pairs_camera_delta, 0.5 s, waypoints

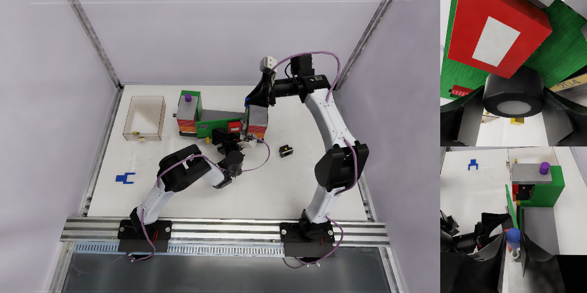R 102 -167 837, -96 5 27, 9 -87 49, 18. L 2 -50 1019, -14 -86 49, 50 36 79, 66. Camera 956, -1 -50 -87

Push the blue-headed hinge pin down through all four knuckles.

R: position x=+0 y=+7 z=+15 rotation rx=-0.3 ry=+0.4 rz=+0.1 grip=-18 | L: position x=+0 y=+0 z=+0 rotation rx=+0.0 ry=+0.0 rz=-0.1 grip=-41
